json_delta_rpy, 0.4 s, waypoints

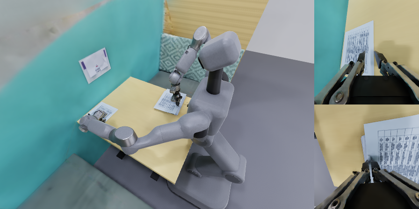R 247 -207 47, -21 0 -98, 98 8 -20, 9. L 724 253 69, 39 -58 -71, -88 -1 -47, 28. Camera -23 672 991, 34 -61 -72, -87 -49 0

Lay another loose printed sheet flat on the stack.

{"right": {"position": {"x": -8.1, "y": -4.5, "z": -0.7}, "rotation": {"roll": -0.5, "pitch": -0.1, "yaw": 0.2}, "grip": 0.00}, "left": {"position": {"x": 8.5, "y": 6.5, "z": -7.8}, "rotation": {"roll": 0.2, "pitch": -0.5, "yaw": 0.0}}}
